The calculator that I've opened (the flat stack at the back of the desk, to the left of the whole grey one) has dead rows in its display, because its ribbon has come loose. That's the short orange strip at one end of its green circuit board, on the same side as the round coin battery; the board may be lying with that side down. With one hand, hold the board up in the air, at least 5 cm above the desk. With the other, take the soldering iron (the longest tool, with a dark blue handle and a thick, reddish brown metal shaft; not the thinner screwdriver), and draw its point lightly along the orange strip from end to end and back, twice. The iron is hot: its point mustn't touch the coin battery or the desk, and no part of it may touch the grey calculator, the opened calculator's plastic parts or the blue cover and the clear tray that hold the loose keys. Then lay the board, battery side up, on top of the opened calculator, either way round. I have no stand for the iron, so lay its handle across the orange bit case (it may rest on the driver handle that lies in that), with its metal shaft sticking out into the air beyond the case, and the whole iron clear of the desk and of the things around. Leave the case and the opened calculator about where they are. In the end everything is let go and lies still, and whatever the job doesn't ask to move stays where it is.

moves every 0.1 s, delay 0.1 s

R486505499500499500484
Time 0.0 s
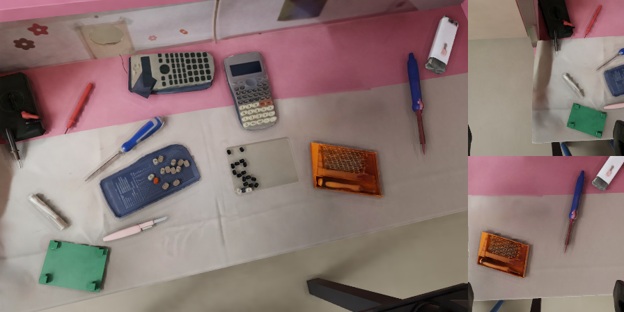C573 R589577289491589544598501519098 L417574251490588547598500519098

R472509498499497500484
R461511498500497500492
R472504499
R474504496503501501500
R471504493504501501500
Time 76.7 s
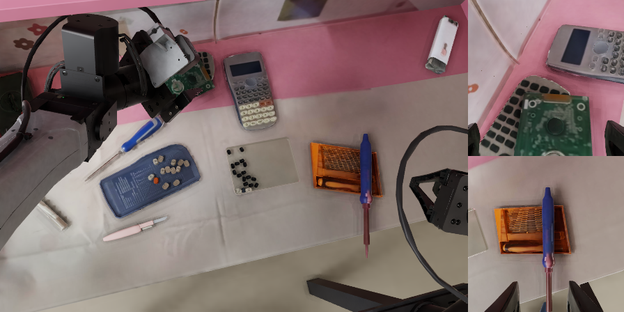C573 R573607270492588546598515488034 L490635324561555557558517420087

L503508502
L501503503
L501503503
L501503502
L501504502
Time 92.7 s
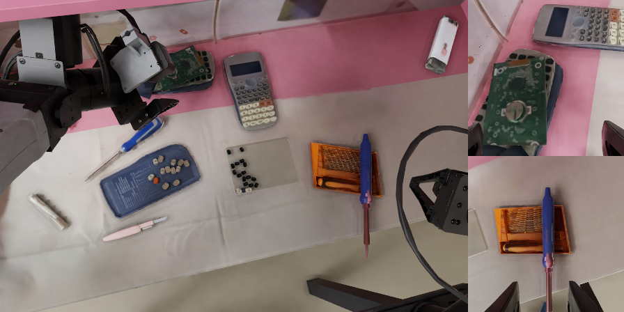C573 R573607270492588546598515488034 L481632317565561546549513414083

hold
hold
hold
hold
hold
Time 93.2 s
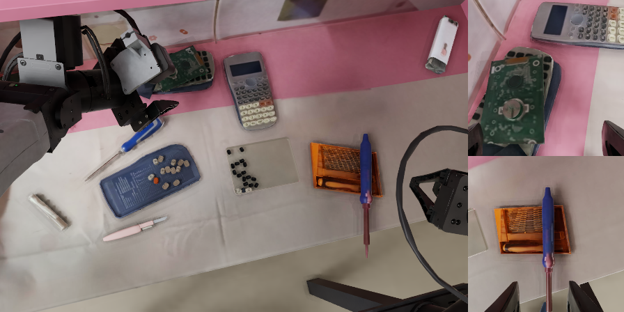C573 R573607270492588546598515488034 L481632316565561545549513414083

hold
hold
hold
hold
hold
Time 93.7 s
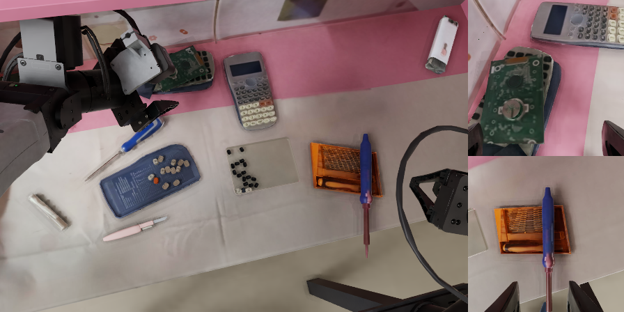C573 R573607270492588546598515488034 L481632316565561545549513414083

hold
hold
hold
hold
hold
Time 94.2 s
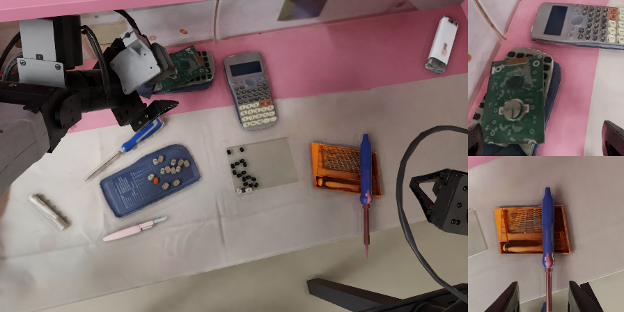C573 R573607270492588546598515488034 L481632316565561545549513414083

done
